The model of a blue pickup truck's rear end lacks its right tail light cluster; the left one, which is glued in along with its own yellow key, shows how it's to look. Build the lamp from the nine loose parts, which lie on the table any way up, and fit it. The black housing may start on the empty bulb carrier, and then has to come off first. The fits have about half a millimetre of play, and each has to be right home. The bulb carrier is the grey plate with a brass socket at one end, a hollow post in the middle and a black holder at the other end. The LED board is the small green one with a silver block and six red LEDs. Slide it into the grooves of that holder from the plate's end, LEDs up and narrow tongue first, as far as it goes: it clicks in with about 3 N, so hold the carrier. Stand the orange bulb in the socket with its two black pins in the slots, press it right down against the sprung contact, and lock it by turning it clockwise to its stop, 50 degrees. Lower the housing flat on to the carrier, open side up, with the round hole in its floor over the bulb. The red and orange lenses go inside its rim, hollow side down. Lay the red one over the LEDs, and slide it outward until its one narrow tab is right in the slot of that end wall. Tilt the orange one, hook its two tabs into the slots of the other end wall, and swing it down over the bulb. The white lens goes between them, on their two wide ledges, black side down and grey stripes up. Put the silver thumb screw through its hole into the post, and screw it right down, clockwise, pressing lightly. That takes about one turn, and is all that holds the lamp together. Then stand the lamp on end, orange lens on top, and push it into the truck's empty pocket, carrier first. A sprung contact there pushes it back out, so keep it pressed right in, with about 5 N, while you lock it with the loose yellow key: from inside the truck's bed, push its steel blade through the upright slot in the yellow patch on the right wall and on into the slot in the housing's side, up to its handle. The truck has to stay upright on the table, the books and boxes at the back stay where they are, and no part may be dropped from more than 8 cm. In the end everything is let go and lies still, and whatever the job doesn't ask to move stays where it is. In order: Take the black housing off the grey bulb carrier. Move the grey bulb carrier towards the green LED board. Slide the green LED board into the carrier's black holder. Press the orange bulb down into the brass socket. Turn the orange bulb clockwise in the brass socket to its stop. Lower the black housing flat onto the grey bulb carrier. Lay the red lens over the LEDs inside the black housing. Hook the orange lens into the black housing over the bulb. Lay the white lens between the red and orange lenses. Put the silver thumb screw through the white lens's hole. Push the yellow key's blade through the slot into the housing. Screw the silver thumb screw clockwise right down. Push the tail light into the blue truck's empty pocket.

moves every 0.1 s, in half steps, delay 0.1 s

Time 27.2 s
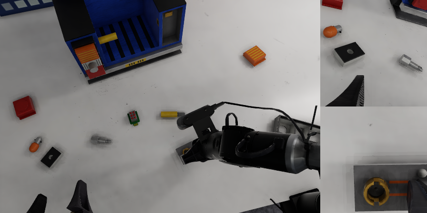C567 R532663293488597522590501544018 L453644265494542591591464523100

R499524496
R500524498
R500524498
R500528498
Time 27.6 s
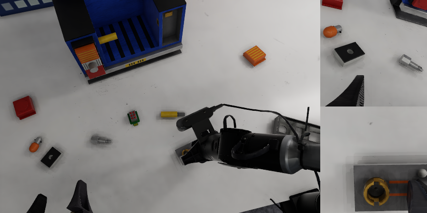C567 R532666293488597522590501544018 L453644265494542591591464523100

R500522498
R500516498
R500512498
R502510498
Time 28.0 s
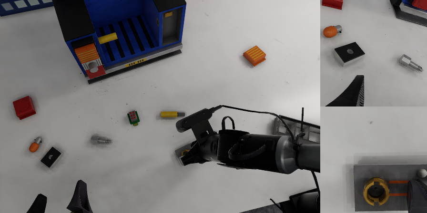C567 R532667293488597523590501544018 L453644265494542591591464523100

R502510498
R502508498
R500506498
hold
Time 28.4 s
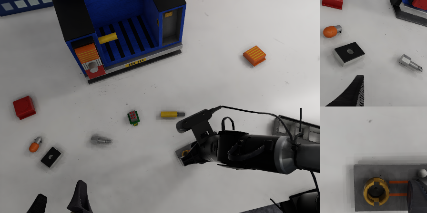C567 R532668293488597523589500545018 L453644265494542591591464523100

hold
hold
hold
R500502498498500500517 L501496504488500497500
